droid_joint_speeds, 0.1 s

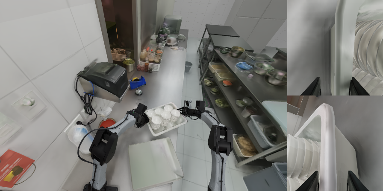R joints -3 141 111 -21 -55 14, 582 -203 90, 41 80 -45, 28 -58 -77, 33. L joints -25 116 90 -34 9 -59, 443 75 97, 38 -34 -86, 43 -76 49, 33. Camera -41 70 892, 70 4 -71, 7 -100 2

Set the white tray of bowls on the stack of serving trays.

[0.03, 0.03, 0.05, -0.03, 0.04, 0.02, 0.67, -0.01, 0.03, 0.00, 0.03, 0.00, -0.01, 0.67]
